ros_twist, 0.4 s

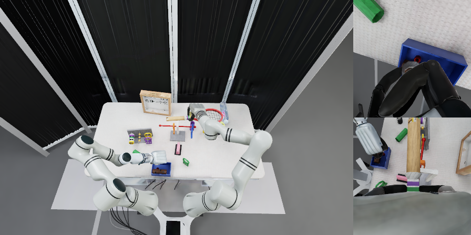R 467 -85 316, -10 58 -81, 99 13 -3, 19, tips -15 99 106, -32 118 133, -29 87 77, -41 86 60, -60 81 54. L 274 107 79, -16 24 -96, 20 -94 -26, 32, tips 17 93 113, 42 119 139, 36 84 80, 49 85 63, 64 81 53. Camera -173 -37 1255, 56 2 -83, 3 -100 -1

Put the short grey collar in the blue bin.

right_twist: {linear: {x: 0.000, y: 0.000, z: 0.000}, angular: {x: 0.00, y: 0.00, z: 0.00}}
right_gripper: {position: 0.000}
right_thumb: {thumb_x: 0.000, thumb_y: 0.000, thumb_z: 0.000}
right_index: {index_x: 0.000, index_y: 0.000, index_z: 0.000}
right_middle: {middle_x: 0.000, middle_y: 0.000, middle_z: 0.000}
right_ring: {ring_x: 0.000, ring_y: 0.000, ring_z: 0.000}
right_little: {little_x: 0.000, little_y: 0.000, little_z: 0.000}
left_twist: {linear: {x: -0.001, y: -0.001, z: -0.019}, angular: {x: 0.00, y: 0.00, z: -0.01}}
left_gripper: {position: 0.000}
left_thumb: {thumb_x: 0.000, thumb_y: 0.000, thumb_z: 0.000}
left_index: {index_x: 0.000, index_y: 0.000, index_z: 0.000}
left_middle: {middle_x: 0.000, middle_y: 0.000, middle_z: 0.000}
left_ring: {ring_x: 0.000, ring_y: 0.000, ring_z: 0.000}
left_little: {little_x: 0.000, little_y: 0.000, little_z: 0.000}
